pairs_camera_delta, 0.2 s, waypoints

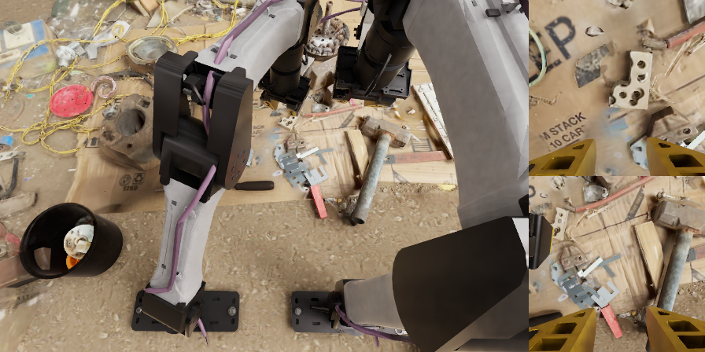R 156 -132 452, 7 16 99, 98 16 -9, 33. L 43 -155 607, 3 37 93, 91 38 -18, 32. Camera 573, -2 -39 -92

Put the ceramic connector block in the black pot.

R: position x=+0 y=+0 z=+0 rotation rx=-0.1 ry=-0.1 rz=+0.1 | L: position x=+7 y=+3 z=+11 rotation rx=-0.9 ry=+0.0 rz=+1.1 grip=-1
